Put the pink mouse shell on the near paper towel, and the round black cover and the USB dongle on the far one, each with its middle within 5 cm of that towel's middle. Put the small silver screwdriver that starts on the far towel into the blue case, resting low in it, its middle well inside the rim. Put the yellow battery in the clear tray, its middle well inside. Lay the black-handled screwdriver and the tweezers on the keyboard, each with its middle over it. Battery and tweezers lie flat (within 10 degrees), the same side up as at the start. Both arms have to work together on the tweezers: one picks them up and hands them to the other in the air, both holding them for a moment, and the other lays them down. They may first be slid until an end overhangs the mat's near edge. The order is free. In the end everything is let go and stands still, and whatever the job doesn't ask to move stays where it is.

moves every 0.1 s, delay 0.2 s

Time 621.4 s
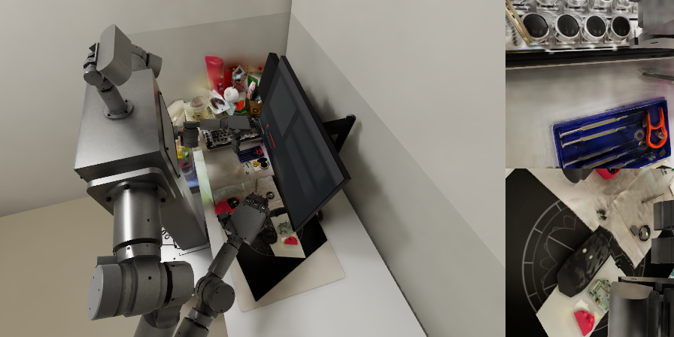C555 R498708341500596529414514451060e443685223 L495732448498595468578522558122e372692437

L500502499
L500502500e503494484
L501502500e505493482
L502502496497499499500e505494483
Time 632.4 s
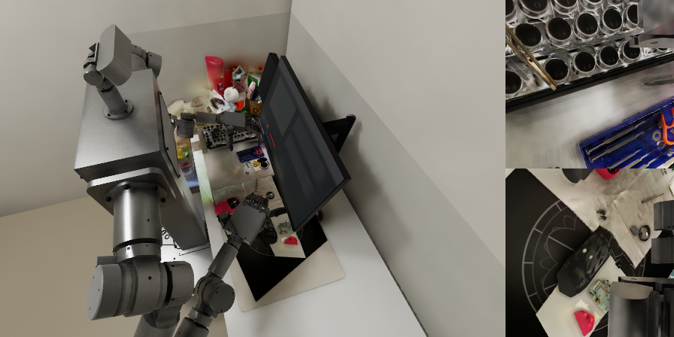C555 R498708341500596529414514451060e443685223 L490731451494594468588521543123e366695467

L502500501
L502500501
L502500500
L502500500
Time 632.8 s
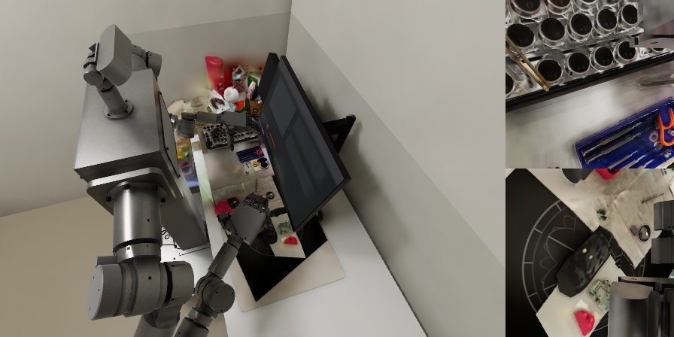C555 R498708341500596529414514451060e443685223 L491731451494594468588521543123e367695467

L503500501
L502500501
hold
hold
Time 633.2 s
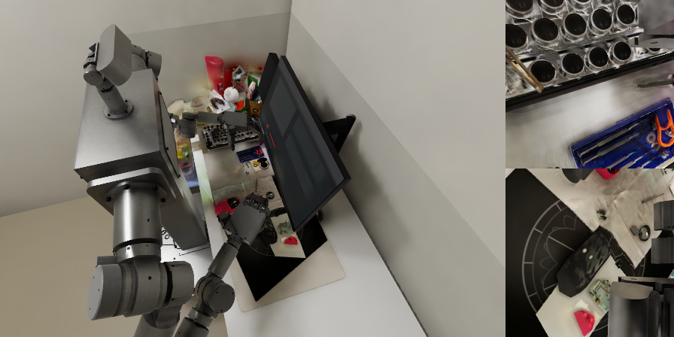C555 R498708341500596529414514451060e443685223 L492731451494594468588521543123e368695468

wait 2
L502501500
L503501500
L502501500
L502501500
L502501500
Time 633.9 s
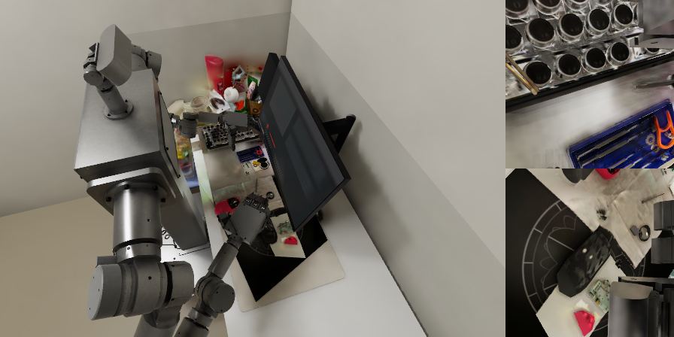C555 R498708341500596529414514451060e443685223 L492732451493594468588521543123e369696468

L502501501
hold
L501501500
L501502500
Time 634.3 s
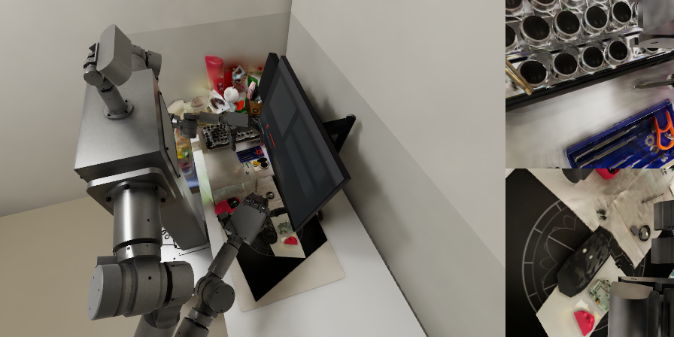C555 R498708341500596529414514451060e443685223 L493732451493594468588521543123e369696468

L501502500
L501502500
L501502500
L501502501
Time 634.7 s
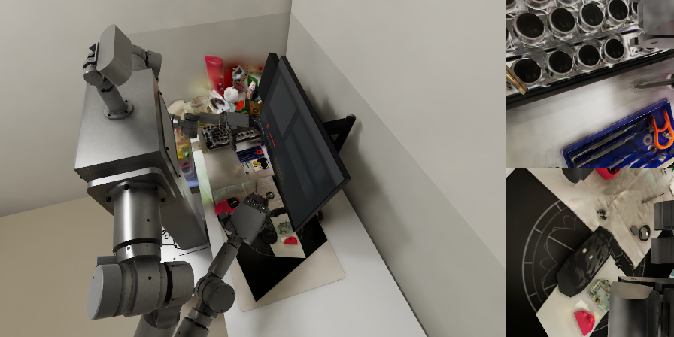C555 R498708341500596529414514451060e443685223 L494732451494594468588520543123e370696467

L500502501
hold
hold
hold
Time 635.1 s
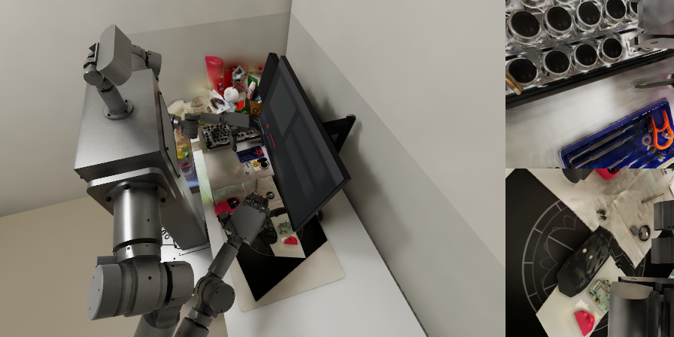C555 R498708341500596529414514451060e443685223 L494733451494594468588520542123e370696467

hold
L494501499
L488502498
L486502496
L486501497
L485502497
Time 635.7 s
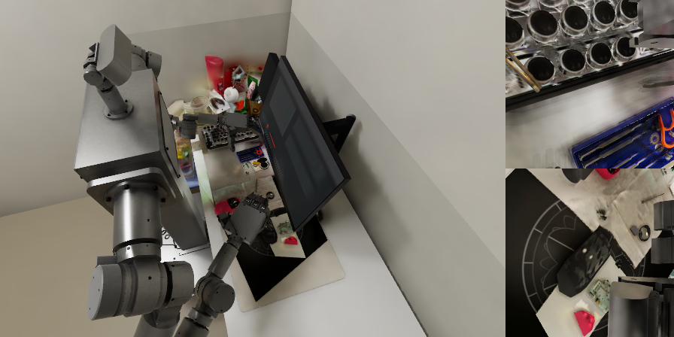C555 R498708341500596529414514451060e443685223 L491733451494594467588520543124e367695464

L486501496
L490501497
L490501498
L488501498
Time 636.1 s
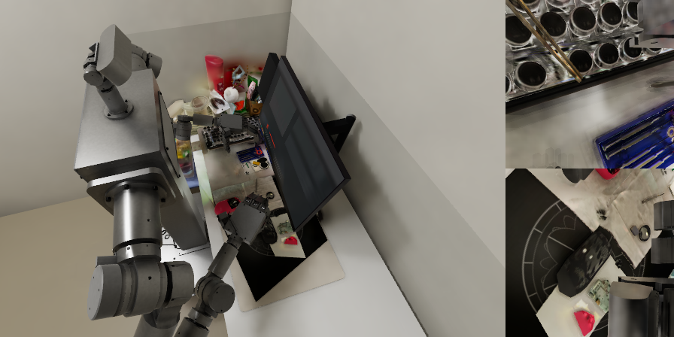C555 R498708341500596529414514451060e443685223 L486733449494594468588520543124e361693459

L486501497
L485501496
L486500496
L486500497
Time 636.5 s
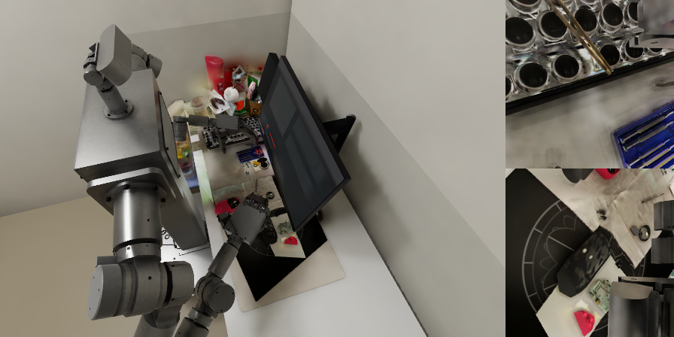C555 R498708341500596529414514451060e443685223 L481733448494594467588520542124e357690454

L487501497
L487501497
L487500497
L488500497
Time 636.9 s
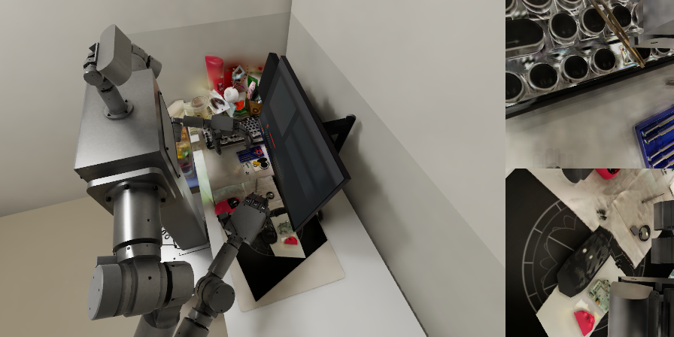C555 R498708341500596529414514451060e443685223 L475734447494594468588520543124e353687449

L489500497
L490500497
L491500497
L492500498
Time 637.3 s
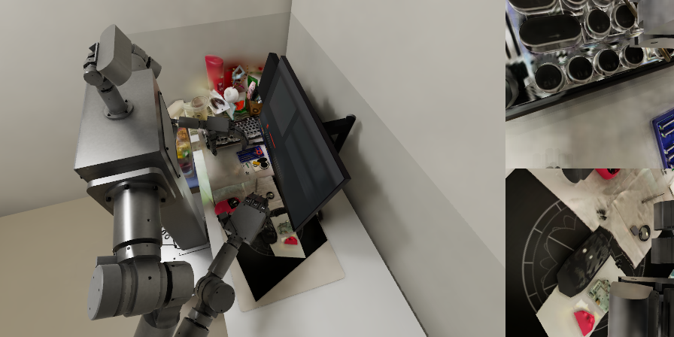C555 R498708341500596529414514451060e443685223 L470734445493594468588521543123e349683444

L493500498
L494500498
L495500498
L496500499
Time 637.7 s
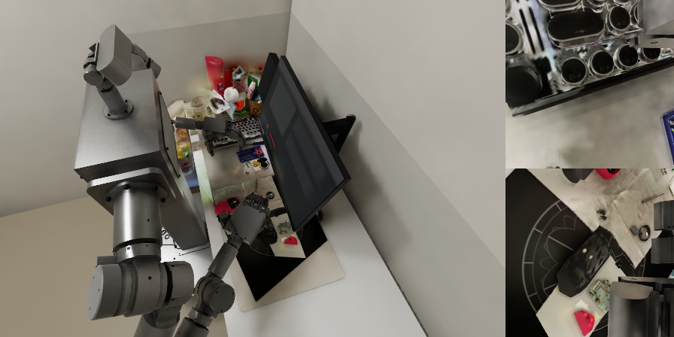C555 R498708341500596529414514451060e443685223 L466734444493594467588521543123e347680441

hold
hold
L500494500
L500488500
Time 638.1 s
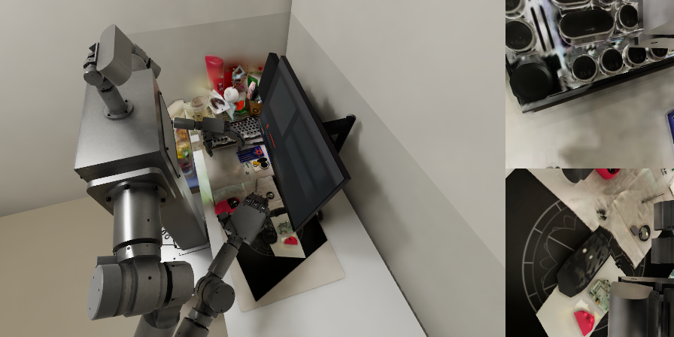C555 R498708341500596529414514451060e443685223 L465734444493594467588521543123e346679440

L500486500
L500490500
L500496500
hold
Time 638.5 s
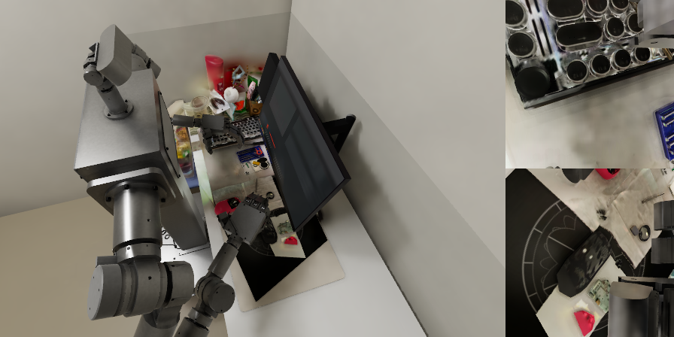C555 R498708341500596529414514451060e443685223 L465729445494594467588521543123e344678442

hold
hold
L505501501
L511501502
L514501503
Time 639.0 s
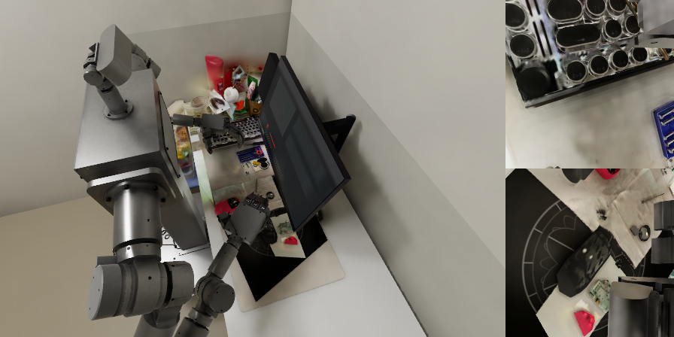C555 R498708341500596529414514451060e443685223 L465729445494594468588521543123e344678443

L514502503
L514502503500500499500
L514501503
L510500502
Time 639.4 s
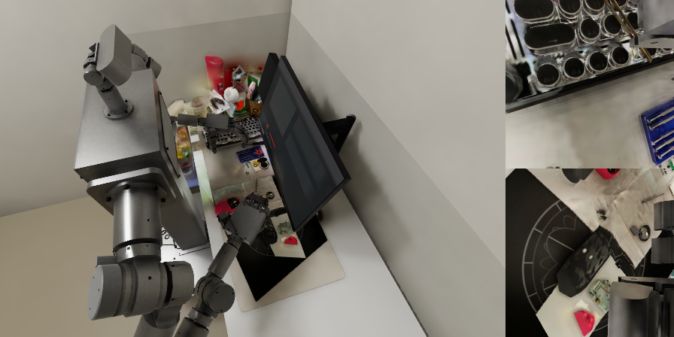C555 R498708341500596529414514451060e443685223 L470729445494594467588521543123e348683447

L509501502
L512502502500501499500
L514502503
L513501503
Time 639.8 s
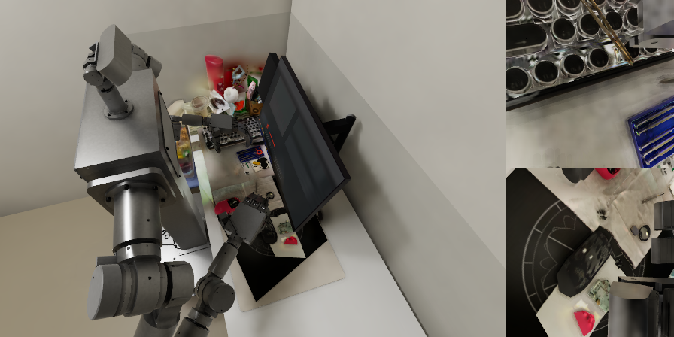C555 R498708341500596529414514451060e443685223 L476730446494594467588520543123e352687451

L512501502e510506503
L511501502e510506500
L508502504503500499500
L508501502
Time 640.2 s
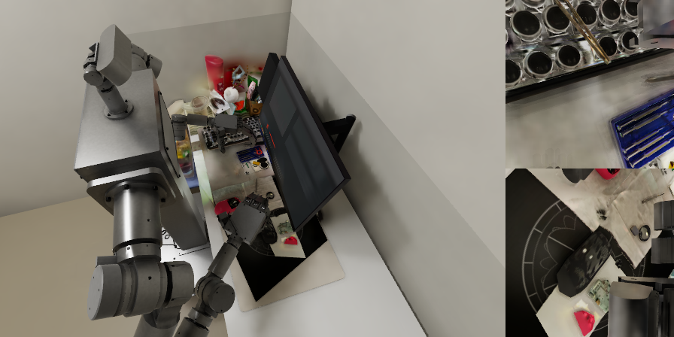C555 R498708341500596529414514451060e443685223 L481731447495594466589520542123e357690454

L508500501e507505516
L507500502e506505520
L506500499
L506500501
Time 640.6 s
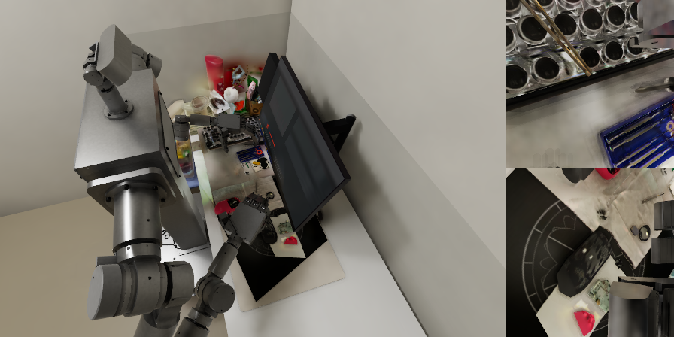C555 R498708341500596529414514451060e443685223 L484731448496595468589518543123e360692455

L506501501
L505500501
L504500501
L504500501
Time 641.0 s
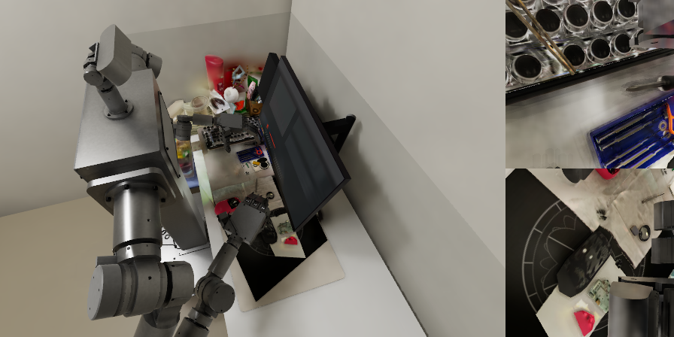C555 R498708341500596529414514451060e443685223 L487731448496595468589519543123e362693458

L504500500
L503500500
L503500501
L503500501
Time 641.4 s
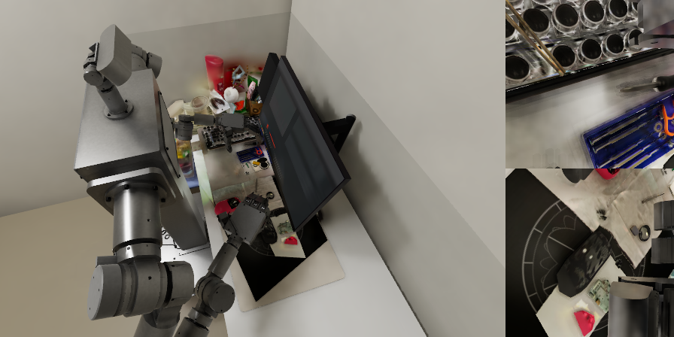C555 R498708341500596529414514451060e443685223 L489731449496595468589519543123e364694459

L502500500
L502500500
L502501501
L503500501
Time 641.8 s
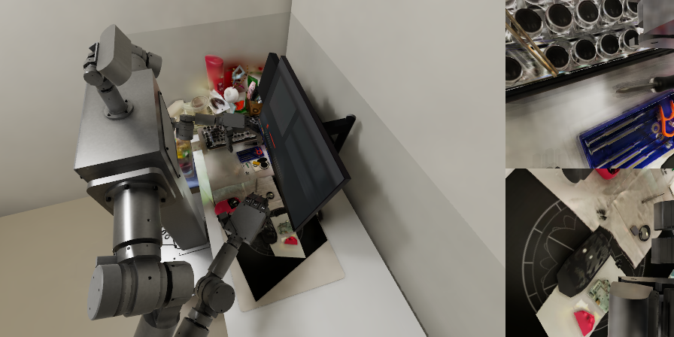C555 R498708341500596529414514451060e443685223 L490731449496595468589518543123e365694460

L503500500
L502500500
L502500501
L503500501
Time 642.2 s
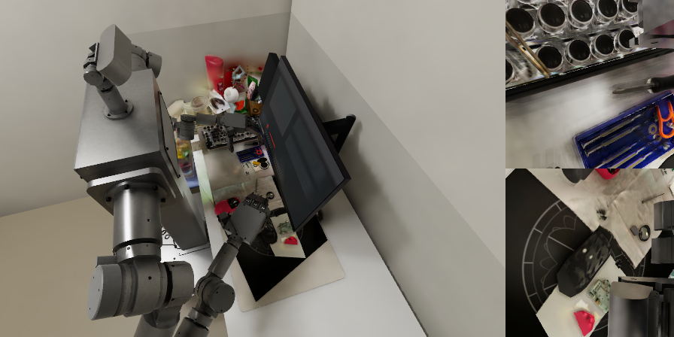C555 R498708341500596529414514451060e443685223 L491731449496595468589518543123e366695461

L503500500
L502500500
hold
hold
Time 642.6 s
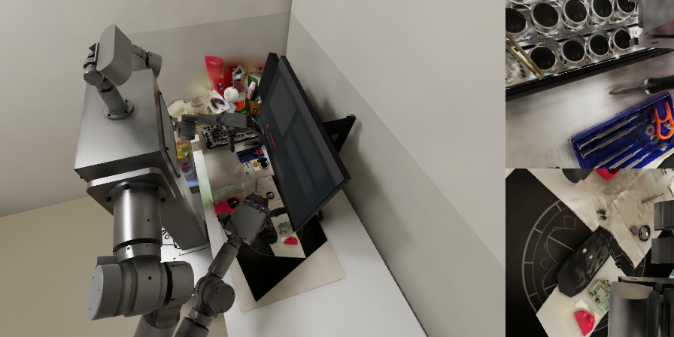C555 R498708341500596529414514451060e443685223 L492731449496595468589518543123e367695462

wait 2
L502503500
L504505499500500501500
L503505498500500502500
L502504500
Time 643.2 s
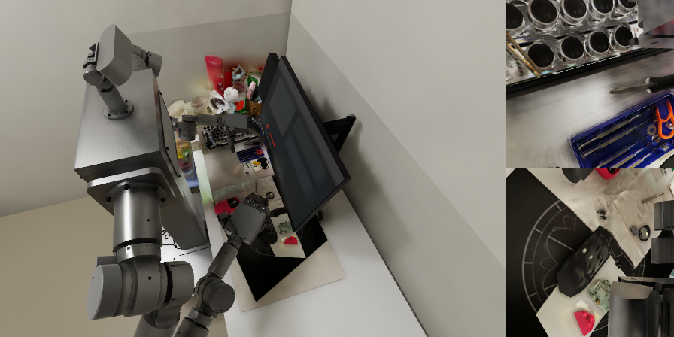C555 R498708341500596529414514451061e443685223 L492732449495594467589519542123e367695461

L501502500
Le502500506
L494501500e495498502
L488502501
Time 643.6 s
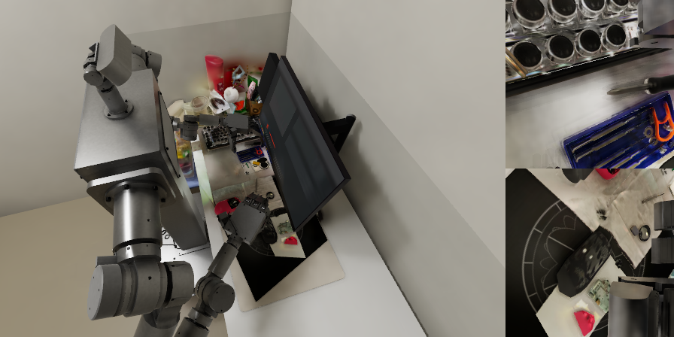C555 R498708341500596529414514451061e443685223 L494733449495594467588520543123e369696462

L485502499
L485501499
L486501499e488494495
L486501498e488494495
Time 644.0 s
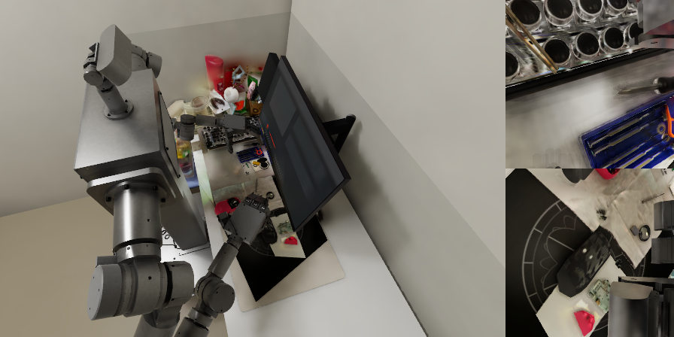C555 R498708341500596529414514451061e443685223 L489733448495594467589520542124e364694460

L491500496496499501500e492496499
L491500498e492496497
L487500498
L485502497
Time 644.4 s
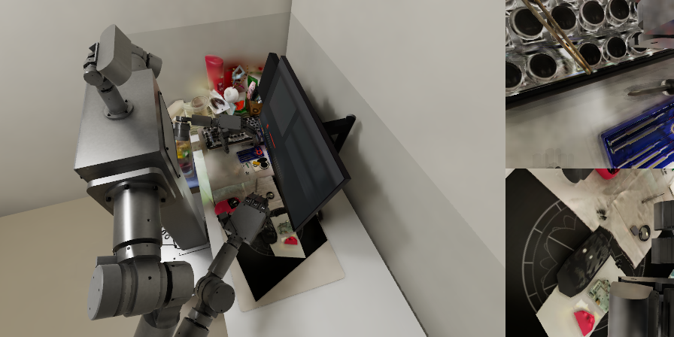C555 R498708341500596529414514451061e443685223 L485733448494594468588520543124e360692457

L486501498
L486501498
L486501498
L485501498e490489481
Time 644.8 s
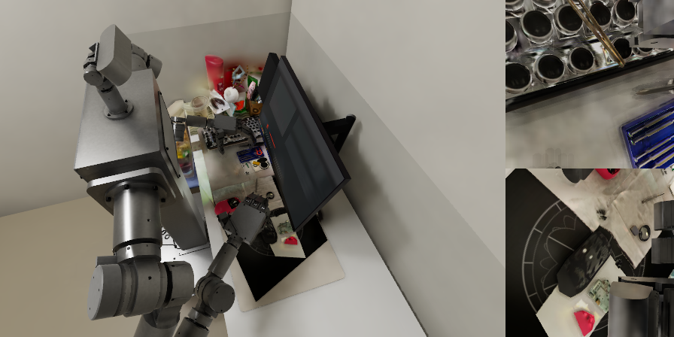C555 R498708341500596529414514451061e443685223 L478733447494594467588520542124e355689452

L489501499e493492484
L489502499
L488500497
L486501496
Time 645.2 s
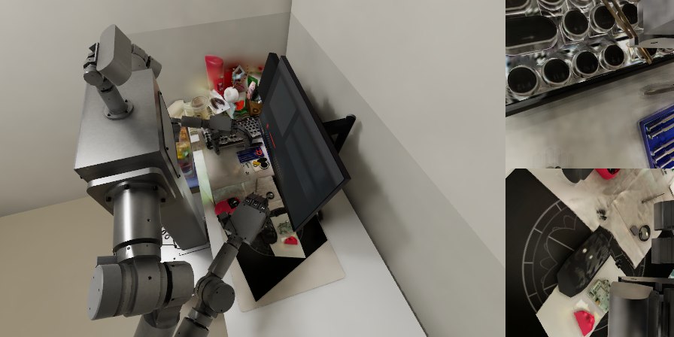C555 R498708341500596529414514451061e443685223 L473733446494594467588520542124e351685446

L487501496
L488501497
L489500497
L491500498
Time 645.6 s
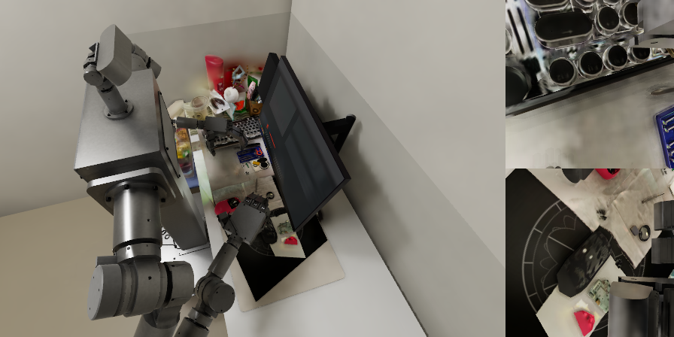C555 R498708341500596529414514451061e443685223 L468733445494594467588520542124e347681441

L492501498
L493500498
L493500498
L494501499
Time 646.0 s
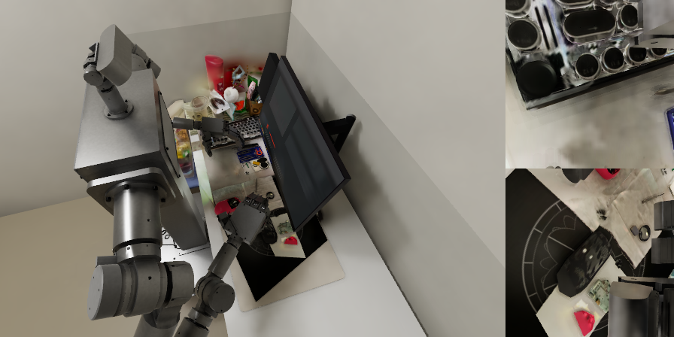C555 R498708341500596529414514451061e443685223 L464733444494594467588520542124e345677438

L497501500
L499500500
L500494500
L502489500
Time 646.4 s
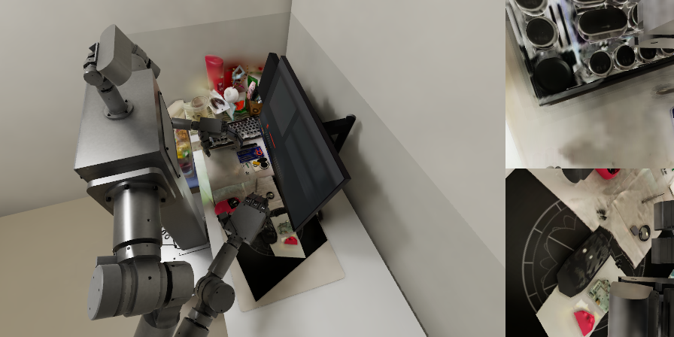C555 R498708341500596529414514451061e443685223 L462733443494594467588520542124e344676437

L502487500
L502489500
L501494500
hold
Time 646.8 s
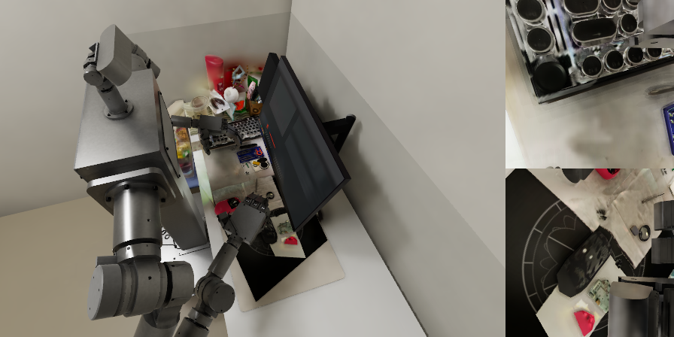C555 R498708341500596529414514451061e443685223 L463729444494594467588521543123e343676439

hold
hold
L506499502499500501500
L512498502
L514498503500500502500
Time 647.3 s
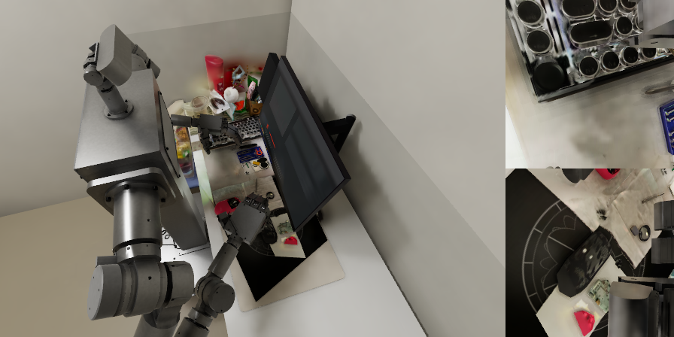C555 R498708341500596529414514451061e443685223 L463729444493594466588522543123e343676441

L514498503499500502500e510518538
L514498503499500502500
L514498501497500502500
L512498502
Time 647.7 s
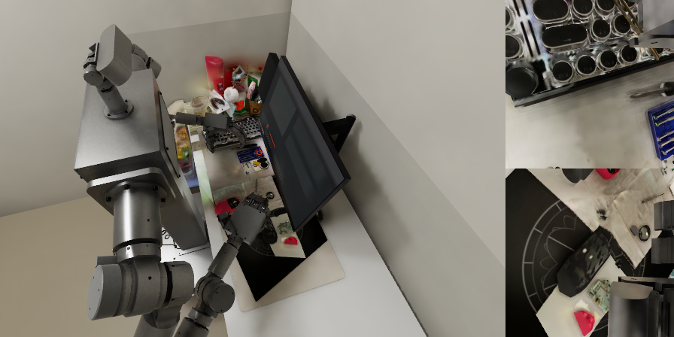C555 R498708341500596529414514451061e443685223 L468728445491594466587524543123e346682452

L511498503499500501500e515510531
L513499503499499502500e519511536
L514499505501500502500
L514498503
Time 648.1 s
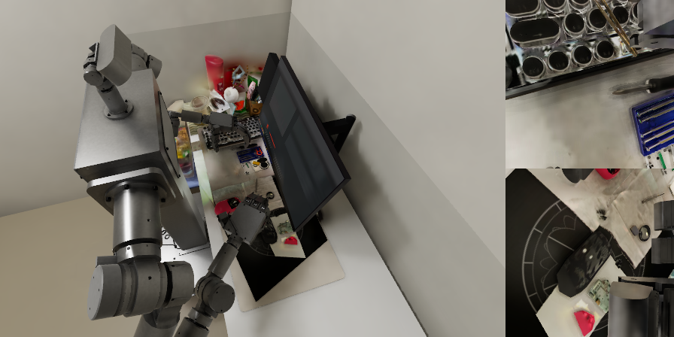C555 R498708341500596529414514451061e443685223 L473727444489591461586528542123e352687465

L514498503499500501500
L513499502499500502500
L513500503
L515500504
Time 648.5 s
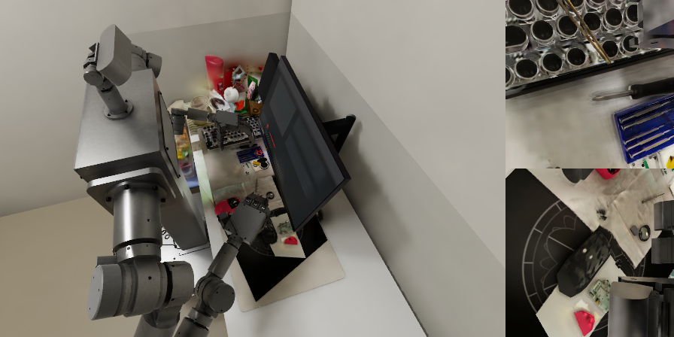C555 R498708341500596529414514451061e443685223 L479726446487591461585530542123e361691476

L514501503
L514501503
L511505503
L509510502
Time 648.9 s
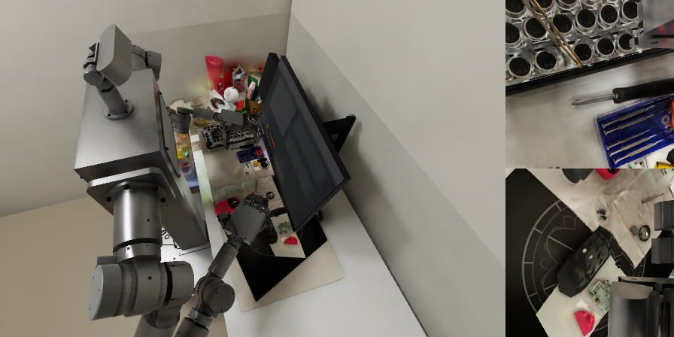C555 R498708341500596529414514451061e443685223 L486727448486591461585531542123e369693480

L507510501
L498507500
L490506499
L489506498
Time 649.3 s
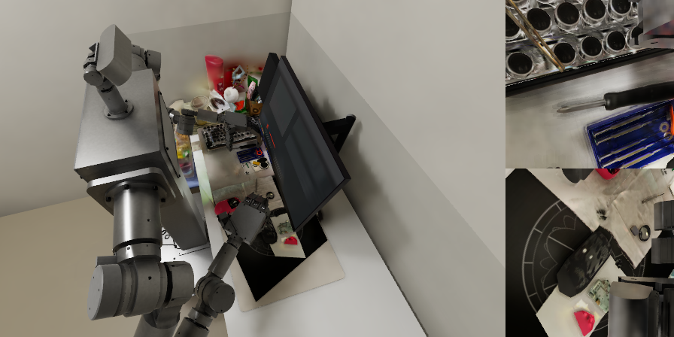C555 R498708341500596529414514451061e443685223 L488731448485591461585531542123e371694479

L489503497
L487501497
L487500497
L489500498
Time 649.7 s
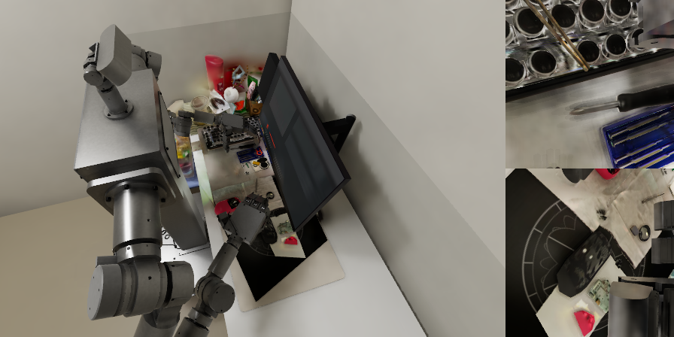C555 R498708341500596529414514451061e443685223 L484732447485591462585531542123e366693476

L489501498e486496488
L490501498e488496488
L491500498
L492500499
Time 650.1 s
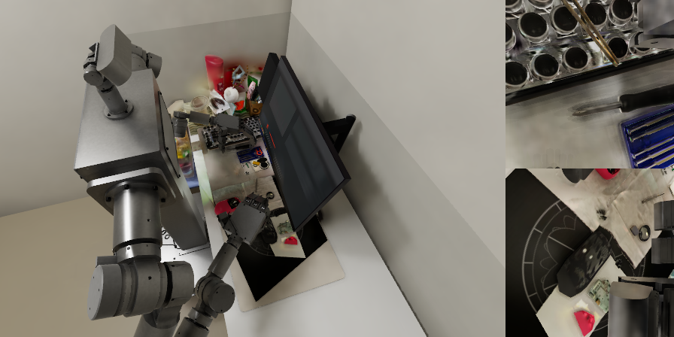C555 R498708341500596529414514451061e443685223 L479732447485591462585531542124e360691472

L493500499
L493501498
L495501499
L496500499
